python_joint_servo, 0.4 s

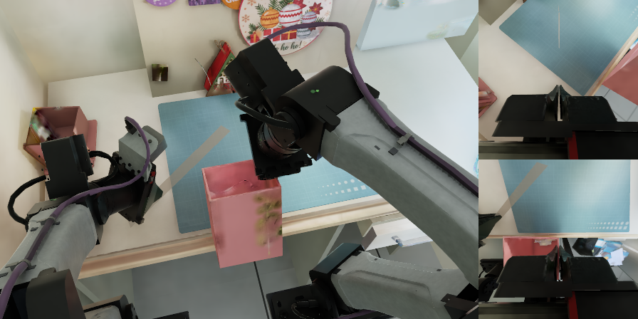R joints 26 59 54 -61 11 23, 190 -100 148, 44 -1 -90, 0 -100 1, 3. L joints 4 65 21 -7 43 37, 245 87 49, 50 -65 -57, -77 -64 5, 2. Camera -120 28 706, 52 -13 -85, -21 -98 2
right.servo_j([0.449, 1.035, 0.944, -1.072, 0.201, 0.409])
right.gripper.move(0.003)
left.servo_j([0.065, 1.138, 0.371, -0.127, 0.750, 0.647])
left.gripper.move(0.002)

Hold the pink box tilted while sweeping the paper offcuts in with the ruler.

right.servo_j([0.449, 1.036, 0.944, -1.072, 0.198, 0.409])
right.gripper.move(0.000)
left.servo_j([0.039, 1.096, 0.460, -0.199, 0.688, 0.612])
left.gripper.move(0.000)
